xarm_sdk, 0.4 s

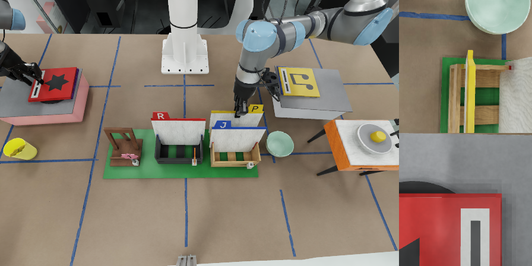R 278 -648 134, 1 5 -100, 7 -100 -5, 48. L 484 205 180, 17 0 -98, 98 -4 17, 23. Camera 853 14 801, -42 6 -91, 5 100 4
right.set_servo_cartesian([277.9, -647.8, 134.4, -177.1, -0.6, 4.2])
right.set_gripper_position(468)
left.set_servo_cartesian([483.6, 205.0, 180.2, 170.1, -0.5, 88.0])
left.set_gripper_position(219)

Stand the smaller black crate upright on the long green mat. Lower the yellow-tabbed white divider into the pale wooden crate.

right.set_servo_cartesian([277.9, -647.8, 134.5, -177.2, -0.5, 4.2])
right.set_gripper_position(465)
left.set_servo_cartesian([476.8, 204.1, 220.7, 170.0, -0.5, 88.0])
left.set_gripper_position(216)
